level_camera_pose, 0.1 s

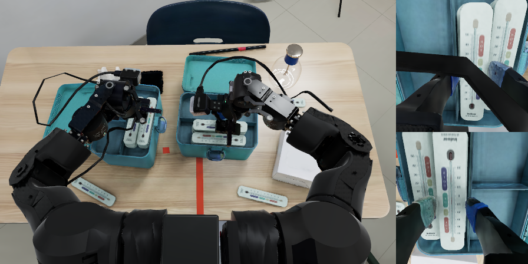R 54 736 316, -22 98 4, 7 -3 100, 30. L -176 740 347, 0 98 22, 99 3 -12, 30. Camera 888, -1 93 37, 100 1 0
R514684329478598504507497600030 L456685337500598522599503488030

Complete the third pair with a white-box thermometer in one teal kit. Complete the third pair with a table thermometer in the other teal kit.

R514683330479598506508496600026 L456685337499597523599503489027
